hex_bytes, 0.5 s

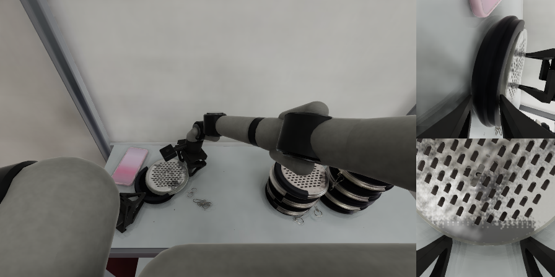R -63 599 450, -24 96 -15, -52 0 86, 69. L -198 597 322, 48 43 76, 24 -90 36, 28. Base. Camera 618, 2 71 71, 100 -2 0

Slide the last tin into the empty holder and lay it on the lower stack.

7DF7F680981A8057ED3A9800800800800800800FFF800800800
